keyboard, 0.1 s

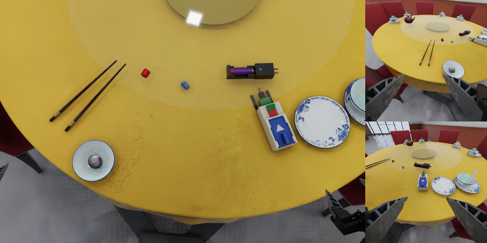R 360 736 89, -24 59 77, 96 1 28, 82. L -443 752 155, 36 62 69, 89 -2 -45, 83. Camera 940, 0 95 31, 100 0 0

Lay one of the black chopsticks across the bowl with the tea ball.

L> a2 f11 w10 k2 e2 j1
